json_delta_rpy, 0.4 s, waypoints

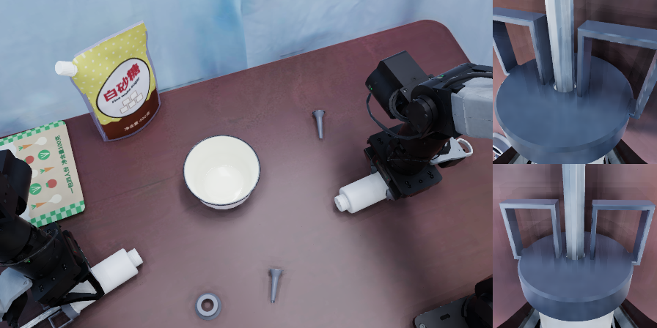R 235 -270 30, -1 5 -100, -100 -7 0, 43. L 241 210 32, -33 -32 -89, 87 27 -41, 43. Camera 49 37 710, 39 -14 -91, -34 -94 0

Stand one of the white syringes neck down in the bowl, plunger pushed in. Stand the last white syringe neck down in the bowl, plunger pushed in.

{"right": {"position": {"x": 0.5, "y": -0.1, "z": 20.9}, "rotation": {"roll": 0.0, "pitch": 0.1, "yaw": 0.0}, "grip": 0.35}, "left": {"position": {"x": -0.4, "y": 0.1, "z": 20.0}, "rotation": {"roll": 0.0, "pitch": 0.1, "yaw": 0.0}, "grip": 0.33}}
